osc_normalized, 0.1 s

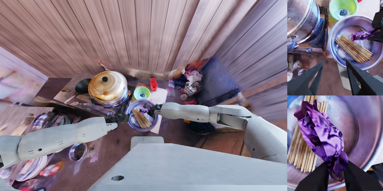R 395 -11 85, 13 20 -97, 82 -58 -1, 29. L 336 216 223, 45 -12 -88, -26 -97 0, 60. Base. Head 0 62. Camera 161 59 905, 47 0 -88, 0 -100 0

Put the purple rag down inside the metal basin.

[0.008, 0.006, -0.016, 0.007, -0.002, -0.003, 1.00, 0.000, 0.000, 0.000, 0.000, 0.000, 0.000, -0.34, 0.000, 0.000, 0.000, 0.000, 0.000]
